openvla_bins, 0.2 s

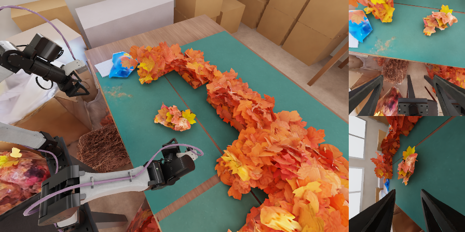R 4 128 720, 14 -47 87, 26 87 43, 45. L -397 -129 700, 39 24 89, 60 66 -44, 90. Camera 838, 0 -54 -84

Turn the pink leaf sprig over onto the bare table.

135 127 140 136 113 133 126 128 128 128 128 128 128 255
